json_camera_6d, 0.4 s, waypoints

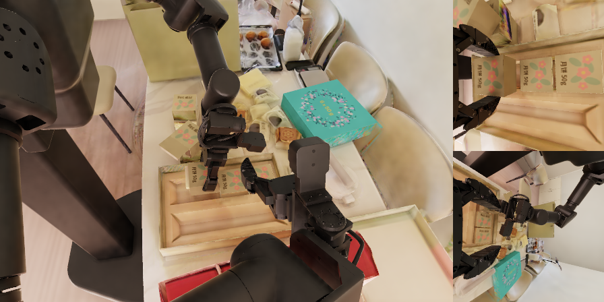R 89 16 593, -20 -45 87, 98 -18 13, 86. L -65 77 860, -25 59 77, 13 80 -58, 86. Camera 838, 0 -60 -80
{"right": {"position": [0.089, 0.016, 0.593], "rotation": [-0.098, -0.872, -0.479, 0.975, -0.180, 0.129], "gripper": 0.086}, "left": {"position": [-0.065, 0.077, 0.860], "rotation": [0.960, 0.040, 0.279, 0.134, 0.805, -0.578], "gripper": 0.086}}

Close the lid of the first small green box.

{"right": {"position": [0.088, 0.016, 0.593], "rotation": [-0.102, -0.872, -0.479, 0.976, -0.181, 0.122], "gripper": 0.086}, "left": {"position": [-0.063, 0.084, 0.869], "rotation": [0.961, 0.041, 0.273, 0.132, 0.799, -0.587], "gripper": 0.081}}
